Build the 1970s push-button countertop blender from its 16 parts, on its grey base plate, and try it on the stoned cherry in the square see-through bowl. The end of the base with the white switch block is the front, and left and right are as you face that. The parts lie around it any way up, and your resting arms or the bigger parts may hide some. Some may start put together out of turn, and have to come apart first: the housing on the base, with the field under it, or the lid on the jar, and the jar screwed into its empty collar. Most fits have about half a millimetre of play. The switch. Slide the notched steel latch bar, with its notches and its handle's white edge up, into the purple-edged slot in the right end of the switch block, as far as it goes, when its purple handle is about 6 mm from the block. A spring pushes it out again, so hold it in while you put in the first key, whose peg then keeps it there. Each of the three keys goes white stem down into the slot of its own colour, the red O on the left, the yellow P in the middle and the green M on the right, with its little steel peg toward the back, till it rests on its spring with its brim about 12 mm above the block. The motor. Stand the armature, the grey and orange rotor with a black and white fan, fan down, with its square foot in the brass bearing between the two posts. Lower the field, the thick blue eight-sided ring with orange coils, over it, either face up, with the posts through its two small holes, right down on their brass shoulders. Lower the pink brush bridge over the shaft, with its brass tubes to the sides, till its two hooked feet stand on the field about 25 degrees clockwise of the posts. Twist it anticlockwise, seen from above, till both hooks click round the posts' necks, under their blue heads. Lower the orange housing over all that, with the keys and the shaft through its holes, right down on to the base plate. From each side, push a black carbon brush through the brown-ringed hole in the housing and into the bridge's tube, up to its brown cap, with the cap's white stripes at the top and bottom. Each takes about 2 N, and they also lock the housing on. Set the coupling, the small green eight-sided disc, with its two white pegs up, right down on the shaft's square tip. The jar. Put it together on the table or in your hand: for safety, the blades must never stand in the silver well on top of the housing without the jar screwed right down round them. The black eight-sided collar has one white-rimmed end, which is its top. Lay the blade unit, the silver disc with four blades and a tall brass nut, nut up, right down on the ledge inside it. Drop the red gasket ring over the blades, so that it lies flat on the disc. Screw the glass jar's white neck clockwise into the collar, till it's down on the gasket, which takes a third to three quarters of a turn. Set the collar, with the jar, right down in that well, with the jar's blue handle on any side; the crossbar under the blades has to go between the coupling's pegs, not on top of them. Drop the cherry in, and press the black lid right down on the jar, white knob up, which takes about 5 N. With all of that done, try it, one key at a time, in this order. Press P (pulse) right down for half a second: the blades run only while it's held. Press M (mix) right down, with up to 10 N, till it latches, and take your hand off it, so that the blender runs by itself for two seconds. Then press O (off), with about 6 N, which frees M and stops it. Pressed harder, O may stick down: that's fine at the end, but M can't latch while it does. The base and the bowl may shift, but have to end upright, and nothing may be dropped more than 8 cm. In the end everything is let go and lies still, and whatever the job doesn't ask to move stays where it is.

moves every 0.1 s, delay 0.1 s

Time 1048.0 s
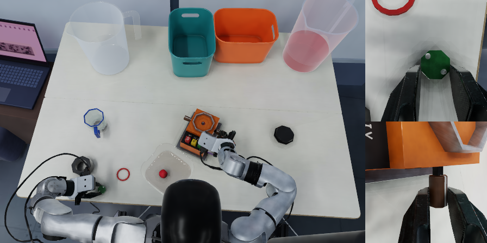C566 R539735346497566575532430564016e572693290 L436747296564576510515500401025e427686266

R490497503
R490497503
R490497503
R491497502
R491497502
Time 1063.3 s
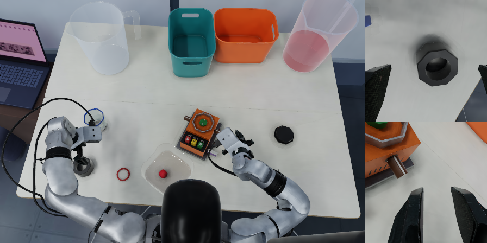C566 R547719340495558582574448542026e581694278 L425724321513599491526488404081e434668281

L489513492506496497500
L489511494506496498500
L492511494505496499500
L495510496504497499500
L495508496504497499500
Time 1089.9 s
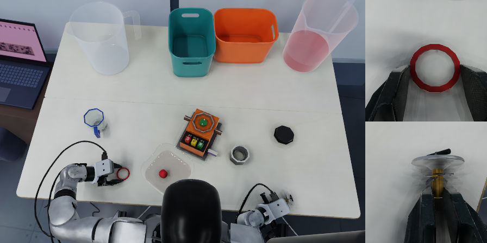C566 R592747288578546543545507411010e560714224 L453747310576563515520500402045e429695266

R500502500499500501491 L502502499499500500486
R500502500 L501502499499500500486
R500502499 L501502499
R500502499 L501502499
R500502499 L501501499
R500502499 L501501499
L501502499
L501502499
L501501499
L501502499
L501502499
L501501499
L501501498
L501502498
L500501499
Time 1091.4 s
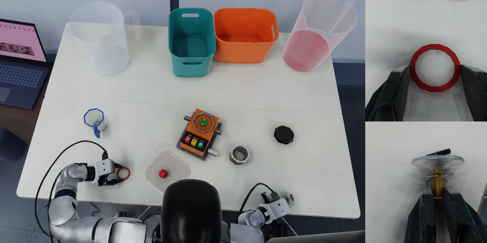C566 R593747288577547543545508411010e561714224 L453747311576563516520500402045e429694265

L500501498
L500502498
R499488499 L500490498
R499476499 L500479498
R497466513498496495491 L500466515500495496490
R497461530497492489491 L500456537503489492490
R496469531495491487491 L507460543504486490490
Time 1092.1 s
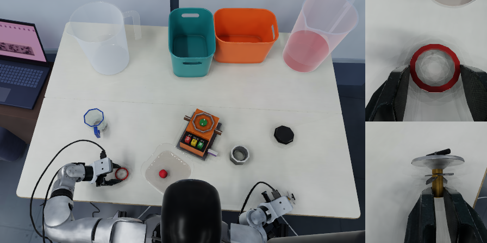C566 R592739291577546544549500413010e565713226 L453740313576563518526497403045e428690265

R497477523495492488491 L514466539504486491490
R498483518495493489491e503507516 L521470536504487492490
R499486514497494493491e498507511 L516475528504491494490
R500485513498495492491 L520477525503492494490
R501483515497494490491 L524476527504491494490
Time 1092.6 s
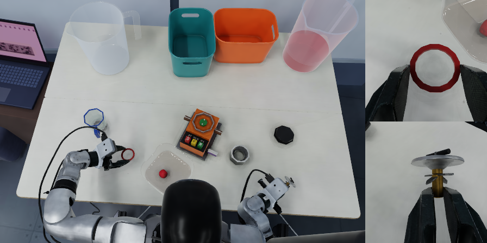C566 R591734298578541547557484420010e569716234 L459732324577556530540494409045e428687268

R500482518497492488491 L531473529504490494490
R500487512498495492491 L521478521504493496490
R500487511497494491491e499504509 L524479518504494496490
R500484514496493489491e500504511 L528478521504493495490
R501482514497493488491 L530477520504495495490
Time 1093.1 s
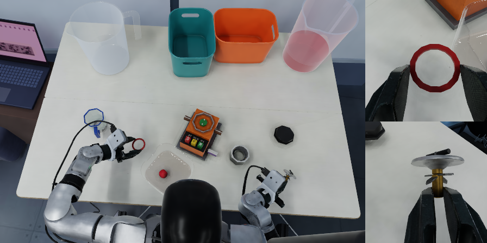C566 R591731304577537552563470429010e572716239 L469727332575552540551492414045e428687270

R503479514497493486491 L531479518503495495490
R502480513496492485491 L534479517503495496490
R501482512497493488491e503500508 L531481514503496496490
R499485510497493489491e501501506 L532483511502496497490
R500483510498492488491 L535483511502496498490
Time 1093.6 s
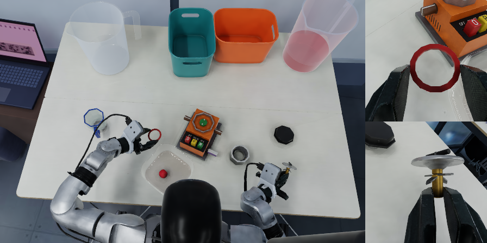C566 R591727308574532559566450443010e575714243 L483722339573548548558491419045e431690276

R504479510499493485491 L538482510502497498490
R502480510499493486491 L538484506e513512520
R501481510499493487491 L539485504e516512521
R501481510499493487491 L542482504
R501483508502495490491e502498504 L530482505503500500490
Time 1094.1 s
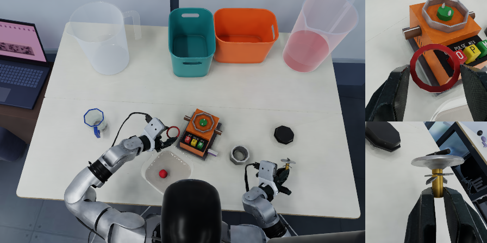C566 R591724311572526564562435456010e577712245 L499719340572548549561490421045e436694283

R500483508502495490491e502498503 L530487499502502501490
R501482508501494489491 L534489495501503502490
R501481508500493486491 L543488492501505502490
R500483507502495490491 L530490494501503502490
R500484507502495490491 L528493490501505504490
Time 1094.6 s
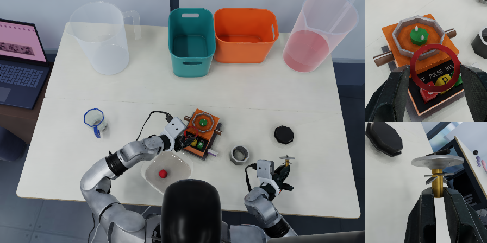C566 R591722313568522570557425468010e580709246 L513717338572551547559492419045e445696292

R500483507501493489491 L531494485501508505490
R500481508500492486491 L539493480501511506490
R499484507502494490491 L526494486500507504490
R498484508502494489491 L524498483500509505490
R498482508501492487491 L524501479499510507490
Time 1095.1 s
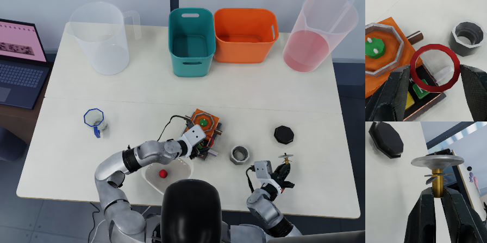C566 R591720314564519574550416479010e583704246 L525718331571559538550496414045e454696298

R498481508500492487491 L528501476500512507490
R497482508500490485491 L516499486500507504490
R496482509499488483491 L507496496501503501490
R494482510498486481491 L504492501
R492482511498486482491 L504490502
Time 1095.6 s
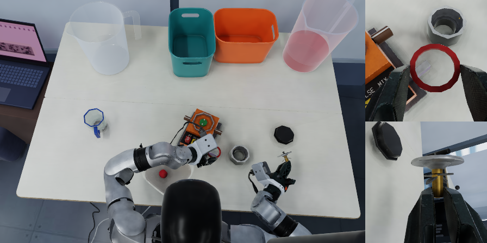C566 R590718315556516581533406496010e587695248 L531722323569566529541498409045e460695301

R491483510498486482491 L505489502502501498490
R490484510498485481491 L505489502502501497490
R489485509498485482491e502471512 L504491501
R489485509498485482491 L503493501
R488487509498485482491 L502495501
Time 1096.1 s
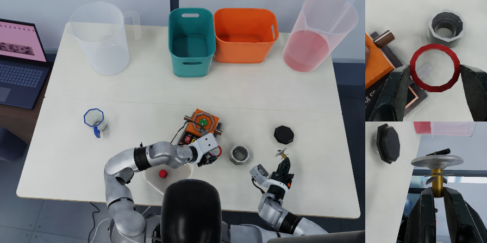C566 R588715317542515589503401515010e589683252 L532720324570565530541499409045e460695301

R487487509498484482491 L502497500
R485488510498484482491 L501498499
R485488509497483481491
R484489509497483481491
R484489509497483480491
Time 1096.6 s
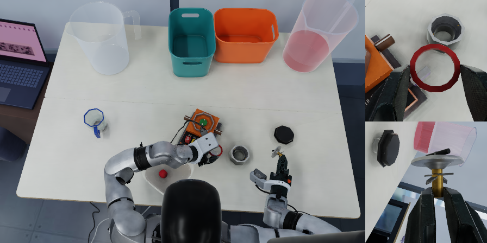C566 R586715319529517594477406525010e589675255 L532719324570564530540499408045e460695301

R481491509498484481491
R481490509498483481491
R480489509498483480491
R480491509497483480491
R479493509497483480491
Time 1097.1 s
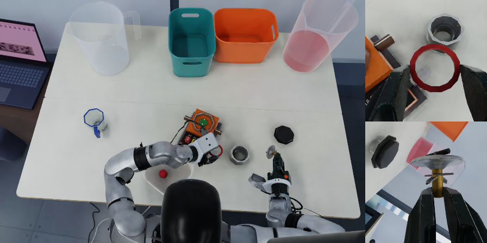C566 R581715320516524596448420529010e588671256 L532719324571564530540499408045e460695301

R478494509497483480491
R477495509497483480491
R476495509497483479491
R475495509497482478491
R474496508497483478491
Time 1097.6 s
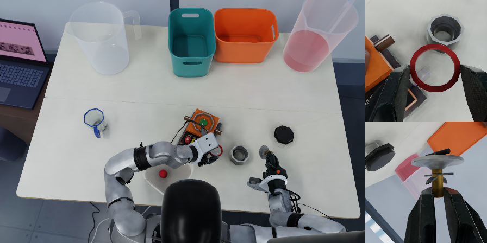C566 R576716322507533594423441526010e587669257 L532719324571564530540499408045e460695301

R474498508497483478491
R474499508497484478491
R475499508498485479491
R476498509499486481491
R480497508500488483491
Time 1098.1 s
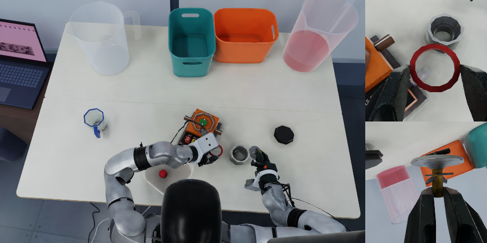C566 R568719324500543590407467516010e587669257 L532719324571564530540499408045e460695301

R484497507500490485491
R485497507501491486491
R485497508501492486491
R484499508500492484491
R485501508500492483491
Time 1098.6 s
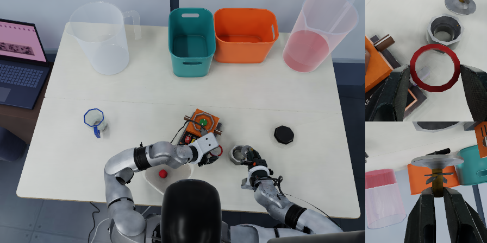C566 R561721326499548588402484508010e589676256 L532719324571564530540499408045e460695301

R489499506501493486491
R495502504502495490491
R498503504503497493491
R497501505504497495491
R499499506504497495491
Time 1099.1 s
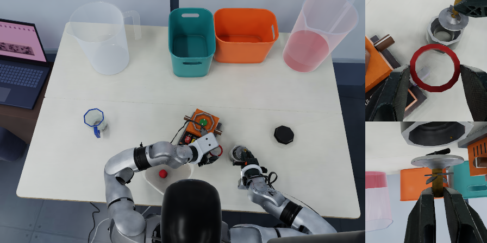C566 R557725327499552585400495502010e589684257 L532719324571564530540499408045e460695301

R499499506504497495491
R498499507504498495491
R498498507505498495491
R499495507505498496491
R500493507505498496491
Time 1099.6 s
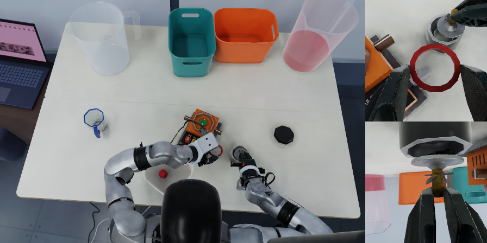C566 R557729327500553585400497502010e589688258 L532719324571564530540499408045e460695301

R499491506504498497491
R499491506505498497491
R499490506505498497491
R499490506505498497491
R499491505504498498491
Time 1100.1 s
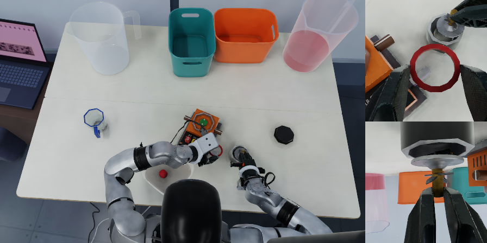C566 R557729328500551586400499501010e589688258 L532719324571564530540499408045e460695301

R500494504
R500496502
R500498501
hold
hold
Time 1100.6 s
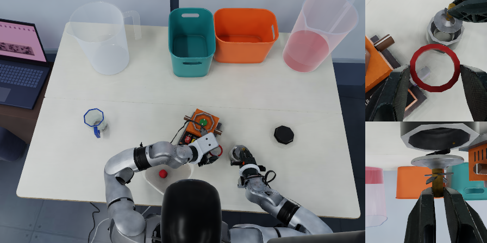C566 R557727328500550587400500500010e589688258 L532719324571564530540499408045e460695301

hold
R499502500
R499504500499500501491
R499511500
R500516500
R500513500
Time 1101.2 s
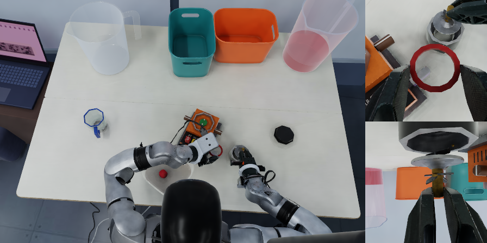C566 R556729329499549587400500499010e589689258 L532719324571564530540499408045e460695301

R501510499
R500509499
R500510499
R500510499
R500510499
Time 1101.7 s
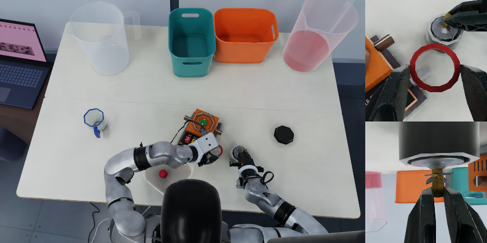C566 R557732329499550587400500499010e588692258 L532719324571564530540499408045e460695301

R499510499
R500510498
R500509498
R500508499e499500504
R499506499e500499504
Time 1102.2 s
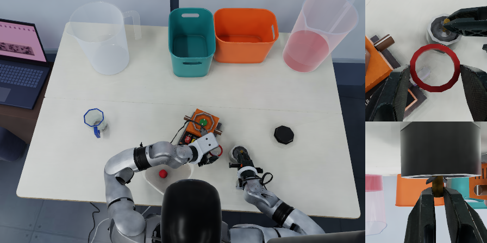C566 R557735329499550587400500499010e588694258 L532719324571564530540499408045e460695301

R500504498
R500504497
R500502499
R499502499
hold
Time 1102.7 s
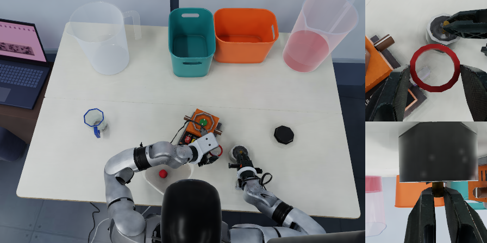C566 R557736329499550587400500499010e588694259 L532719324571564530540499408045e460695301

hold
hold
R500501499499501500514
R500501499499500500510
R499501499499500500507
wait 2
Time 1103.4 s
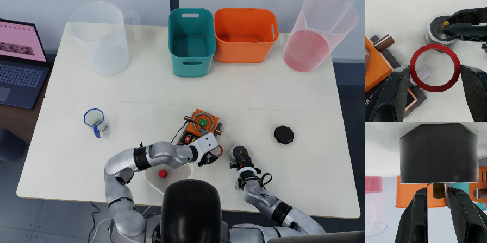C566 R557737329500550587400500499019e588694259 L532719324571564530540499408045e460695301

hold
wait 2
R500490500
R500479500
R500474505500506503500
R500475510500512506500
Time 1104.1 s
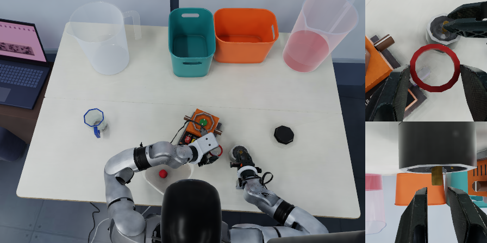C566 R557731329501550587400500501019e588693260 L532719324571564530540499408045e460695301

R500484514499517509500
R503492514497519511500
R505497513497519513510
R510499511496519514510
R510498509497517517512
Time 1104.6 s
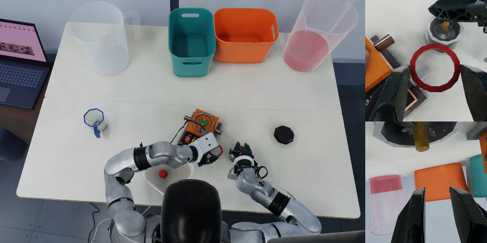C566 R556727334512553584404485524025e586696265 L532719324571564530540499408045e460695301

R510497507497516519508
R509497504498513521510
R509498502497511522507
R510497499497508523509
R511495498498507523506
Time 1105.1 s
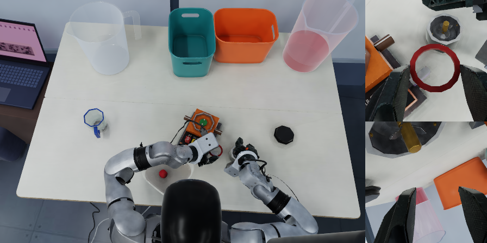C566 R559727335511561579419460542041e585698264 L532719324571564530540499408045e460695301

R511495495498505524509
R509492494499504524506
R511490493500503524509
R511489494501502524506
R511488495501502520507 L515503504
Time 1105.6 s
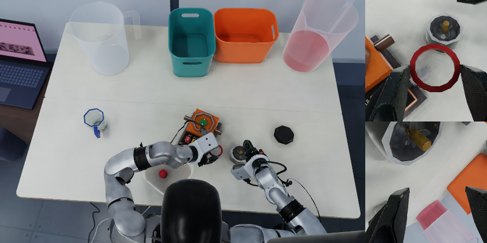C566 R564728330492566575442435550055e588691254 L532719324571564530540499408045e462695301

R510487496502502518500 L529506507
R508488498502501513500 L531508509
R511489495502502514500 L529512510
R513489492502503516500 L530514510
R513492492501503514500 L526511508
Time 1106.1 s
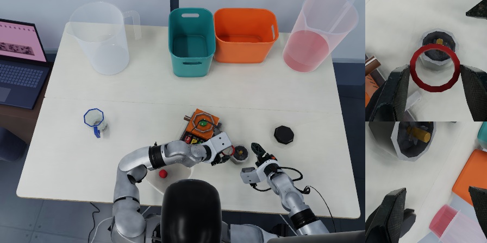C566 R567726326480563575458425551059e589687247 L544721325571564529540498408045e471695303

R514490493502503513500 L521512509
R516493490502504513500 L519512507
R517496488501505513500 L519511505
R512494493502504510500 L513508504
R507495498501503506500 L507509504
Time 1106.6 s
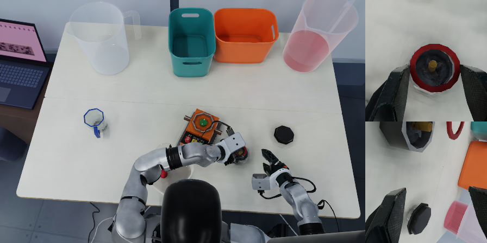C566 R572724321473557578476418552059e587689240 L554726327571564530540498409045e480695302

R505497500501502503500 L505510502
R504499500 L504510501
R504499500 L503510500
R504499500 L503510499
R504499500 L504510499
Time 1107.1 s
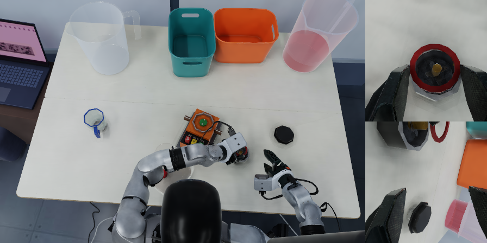C566 R573724320471555578480417551059e587689239 L556730328570564531541499409045e482696301

R503499500 L503510499
L502507499
L501504499
L502502498
L502502498
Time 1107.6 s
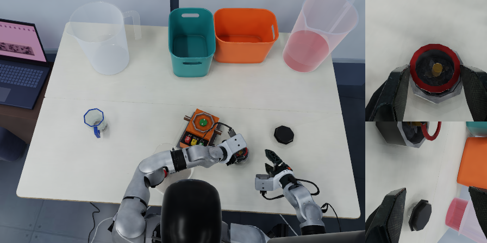C566 R574723320472555579481416551059e587689239 L556732328570564531541499409045e483697301

L501502498
L501501498
L501501498
hold
hold
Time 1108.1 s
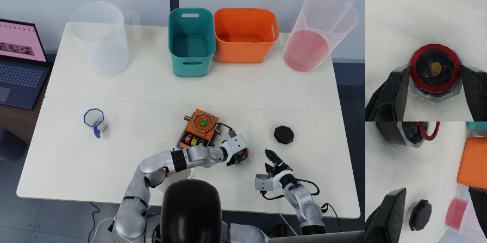C566 R574723320472555579481416551059e587689239 L556732328570564531541499409045e483697301

hold
hold
L502500499
L502500499
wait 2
L500502501
L500504501
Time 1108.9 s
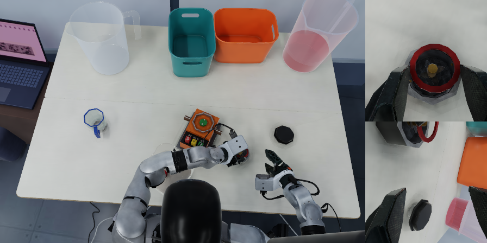C566 R574723320472555579481416551059e587689239 L557732327570564530540499408045e483697300

L500505501
L499506501
L500507500
L500508500
L500508500
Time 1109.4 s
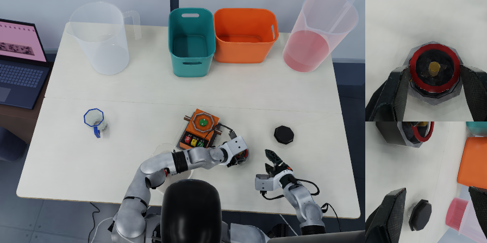C566 R574723320472555579481416551059e587689239 L557735328570564531540499409045e484698300

L500506500
L500504500
hold
hold
L500501500501500500514
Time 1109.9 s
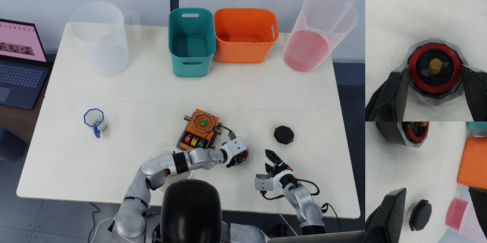C566 R574723320472555579481416551059e587689239 L557736328570564531541499409045e484699300

L500501499500500500508
hold
hold
hold
hold
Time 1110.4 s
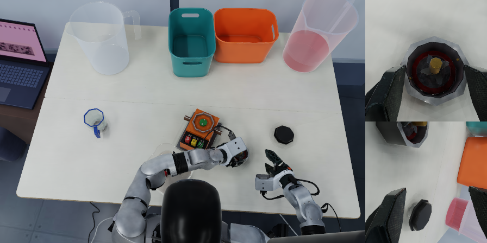C566 R574723320472555579481416551059e587689239 L557737328570564531540500409054e483699300

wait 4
R497502500496502507500 L491492496
R494504500492503514500 L483484492
R492506500489505519505 L479477493501498500500
R492507500488505520505 L479475498502495500500
R493507499489504518506 L477474507503491500500
R495507499491503515500 L474474515504487500500
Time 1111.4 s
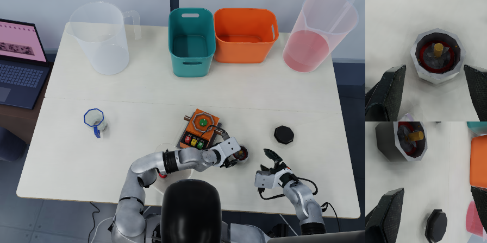C566 R571725320464556575503420560064e587690240 L549730326568564535544502410054e476699301

R495506499492503513500 L472474519504486500500
R495505499492503513500 L470476519504486499500
R495504500492503514500 L468478521504485499500
R496504500492503514500 L468479520503485499500
R496504500492503513507 L467481519503486498506
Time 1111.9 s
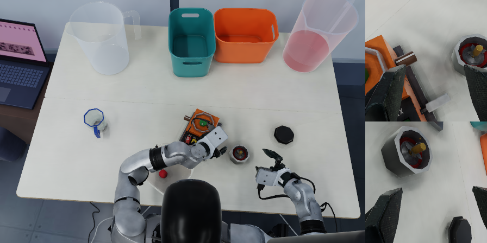C566 R569727320456555571522430568066e587691242 L537720335559561552561508421054e469698301

R496505499492502513507 L465483519502486497506
R496505500492502513500 L464484519502486496500
R497504500494502509500 L475487513501491497500
R497503499494502509500 L473489512501491497500
R497503499493502510500 L468490513501490497500e485503494
